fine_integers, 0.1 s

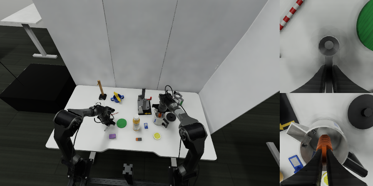R 378 -188 137, 18 -3 -98, -21 -98 -1, 5. L 290 202 33, 4 -5 -100, -33 -94 3, 8. Camera -116 -43 938, 63 3 -77, 8 -100 3
37784,-18772,13662,30985,-3372,2874,461,28987,20239,3297,30572,-5146,719,812

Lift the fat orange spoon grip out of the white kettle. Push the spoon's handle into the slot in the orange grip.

38809,-19131,20968,30742,-1595,6886,0,34034,16733,7760,29303,-105,2228,0
